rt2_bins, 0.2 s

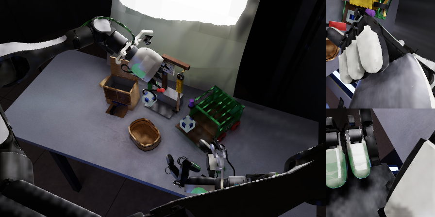R 300 -97 136, 70 69 -18, 72 -69 13, 89, tips 27 131 78, 29 18 88, 26 77 6, 42 73 -5, 58 70 -17. L 490 115 184, 9 7 -99, -17 -98 -9, 25, tips 19 -93 72, 21 -47 86, 10 -74 11, 26 -74 1, 43 -74 -10. Camera -126 -221 880, 57 27 -77, 41 -91 0

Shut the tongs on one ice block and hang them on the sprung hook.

0 128 128 128 128 128 128 0 128 128 128 128 128 128 128 128 128 128 128 128 128 128 128 135 127 126 128 128 128 254 128 128 128 128 128 128 128 128 128 128 128 128 128 128 128
